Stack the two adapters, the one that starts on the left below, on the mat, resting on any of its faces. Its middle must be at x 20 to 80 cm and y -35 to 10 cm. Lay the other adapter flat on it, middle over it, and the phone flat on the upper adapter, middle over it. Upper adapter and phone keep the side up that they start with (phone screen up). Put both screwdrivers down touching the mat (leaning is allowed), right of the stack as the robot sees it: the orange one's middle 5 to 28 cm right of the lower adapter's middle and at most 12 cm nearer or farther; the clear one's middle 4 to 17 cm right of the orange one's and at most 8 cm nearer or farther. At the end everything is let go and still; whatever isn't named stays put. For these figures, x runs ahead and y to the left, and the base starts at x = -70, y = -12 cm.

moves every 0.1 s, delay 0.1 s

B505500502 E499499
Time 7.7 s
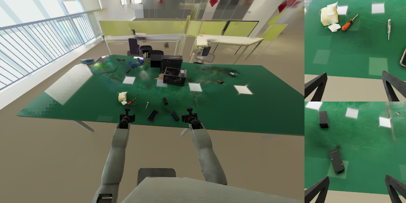C550 R587688360510563577599483501089e579653209 L440688360491564576599515500089e450653210 E500551

B510500501
B515500500
B518500500
B520500500
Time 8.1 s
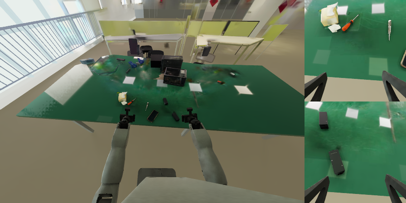C551 R587689362510563577599483502089e580655211 L441690362491564576599515500090e451655211 E500551

B520500500
B520500500
B520500500
B520500500
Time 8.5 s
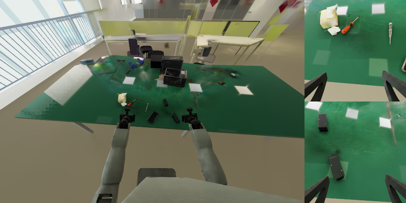C551 R587689361510563577599483501089e580654210 L441689361491564576599515500090e451654211 E500551

B520500500
B520500500
B520500500
B520500500
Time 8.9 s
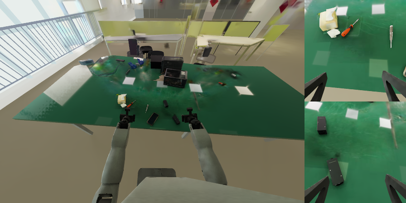C551 R592694359510563577599483501089e583660208 L446695360491564576599515499090e454660210 E500551

B519500500
B519500500
B519500500
B520499500
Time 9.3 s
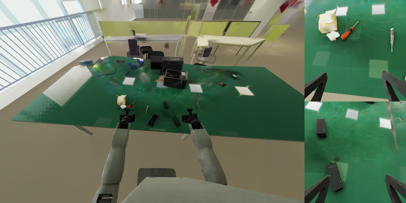C551 R589687363510563577599483501089e580652212 L442688363491564576599515499090e452652213 E500551

B520499500
B520499500
B520499500
B520499500
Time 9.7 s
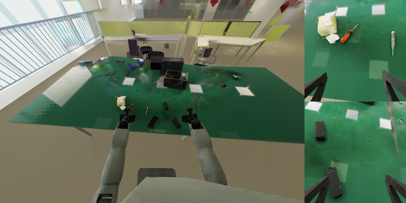C551 R587690357511563577599483501089e578655207 L441691359491564576599515499090e450656209 E500551

B520499500
B520499500
B519499500
B519499500
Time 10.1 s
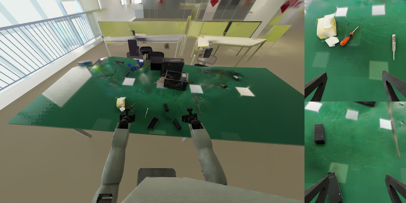C551 R587688358509563577598483502089e580653208 L440689357490564576599515501090e452654207 E500551

B519499500
B520499500
B520499500
B520499500
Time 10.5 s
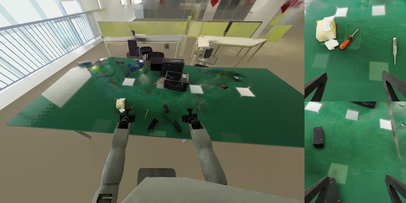C551 R588688355510563577599483501089e580653204 L442689355491564576599515500090e452653205 E500551

B520499500
B520499500
B520499500
B520499500
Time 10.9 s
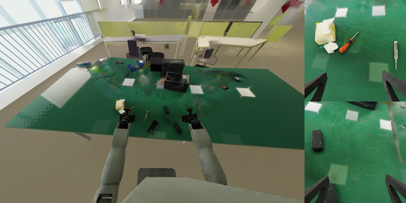C551 R593690359510563577599483501089e585655209 L447690360491564576599515499090e456655210 E500551

B520499500
B520499500
B520499500
B519499500
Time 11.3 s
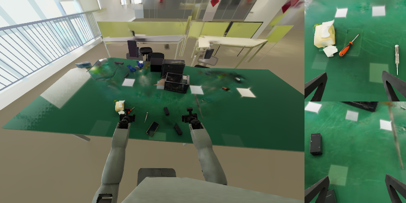C551 R587690359510563577599483501089e579656208 L441691359491564576599515500090e451656209 E500551

B519499500
B519499500
B520499500
B520499500
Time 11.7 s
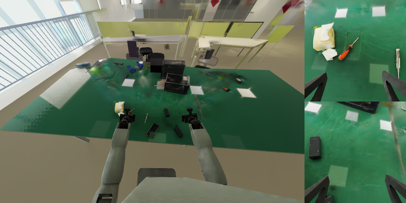C551 R585683356509563577598483502089e579649206 L439684355490564576599515501090e450649205 E500551

B520499500
B520499500
B520499500
B520499500
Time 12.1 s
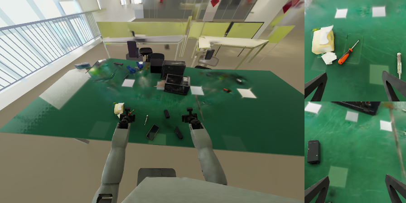C551 R588687359510563577599483501089e580652208 L442687360491564576599515499090e451652210 E500551

B520499500
B520499500
B519499500
B519499500
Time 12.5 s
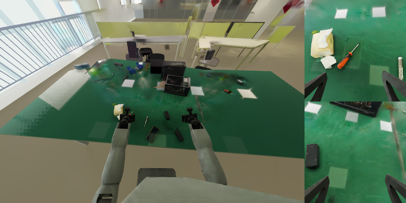C550 R587688363510563577599483501089e579653212 L441689363491564576599515500090e451653213 E500551

B519499500
B520499500
B520499500
B520499500
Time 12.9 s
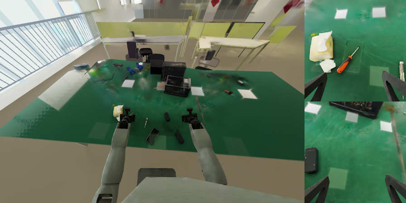C551 R585688360510563577599483502089e578653210 L439689360491564576599515500090e449654210 E500551

B520499500
B520499500
B520499500
B520499500
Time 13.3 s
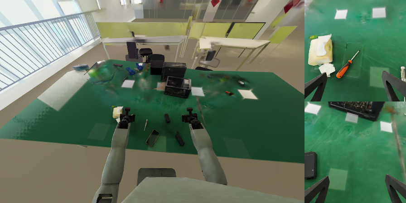C551 R585688357510563577599483502089e578653206 L439689356490564576599515500090e450653206 E500551

B520498500
B520498500
B520498500
B515499500
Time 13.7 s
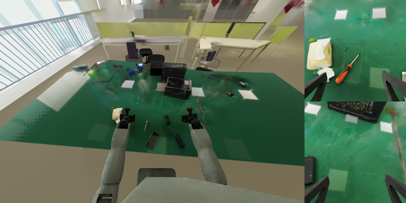C551 R585685362511563577599483500089e576651211 L439686364492564576599515499090e447651213 E500551

B510499500
hold
hold
hold
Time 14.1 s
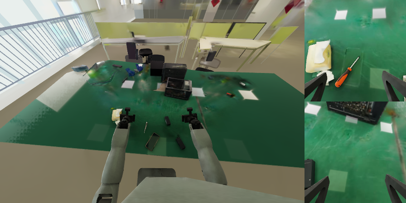C551 R583688355510563577599483502089e576654204 L437689355491564576599515500090e447654205 E500551

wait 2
R488507503498498501487
R476514506496497502487
R469517508494496502494
R468516509494496503500
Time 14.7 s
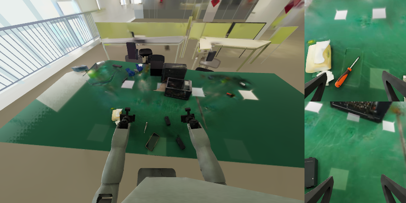C551 R578692356507566575599484505075e575654206 L437689355491564576599515500090e447654205 E500551

R469515509495496503500
R470516509495497503500
R469517508494496503500
R468516508494496503500
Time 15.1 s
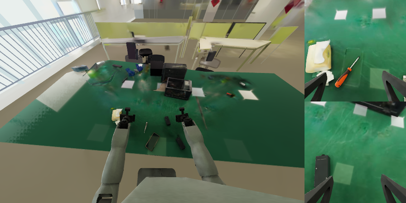C551 R566699359501571570599488511076e571654212 L437689355491564576599515500090e447654205 E500551

R469515509495497503500
R470516509495497503500
R468518508494496503500
R469519507494496503500
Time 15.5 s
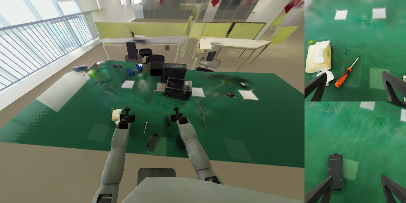C551 R555706362495576564598492516076e567653219 L437689355491564576599515500090e447654205 E500551

R473518508495497503500
R476518507495498503500
R481513505496498502500
R486512503498498502500
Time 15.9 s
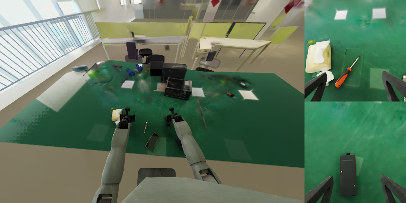C551 R546714364490581558598497521076e563652225 L437689355491564576599515500090e447654205 E500551

R491512502
R493513501498500501500
R493511501
R493507502e504498507
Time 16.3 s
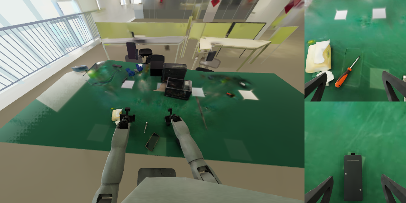C551 R543719364489582556598498522076e562652228 L437689355491564576599515500090e447654205 E500551

R494504503500499501500e506499506
R499506502
R507508502
R505508501
